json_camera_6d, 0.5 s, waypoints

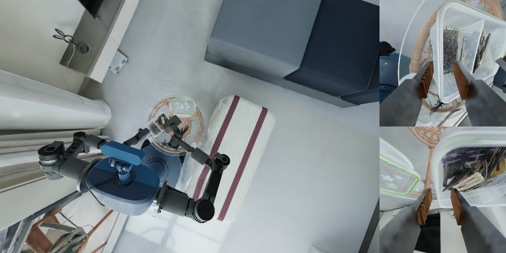R -177 -63 1096, -37 -40 84, -78 63 -5, 25. L -338 41 1095, 33 -31 89, 68 -57 -45, 26. Camera 1168, 0 -3 -100
{"right": {"position": [-0.177, -0.063, 1.096], "rotation": [0.507, 0.672, 0.539, -0.778, 0.626, -0.048], "gripper": 0.025}, "left": {"position": [-0.338, 0.041, 1.095], "rotation": [-0.653, -0.757, -0.029, 0.684, -0.572, -0.452], "gripper": 0.026}}

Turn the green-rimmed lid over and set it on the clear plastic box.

{"right": {"position": [-0.178, -0.065, 1.060], "rotation": [0.507, 0.672, 0.540, -0.779, 0.626, -0.047], "gripper": 0.026}, "left": {"position": [-0.337, 0.041, 1.059], "rotation": [-0.636, -0.771, -0.031, 0.740, -0.598, -0.308], "gripper": 0.026}}
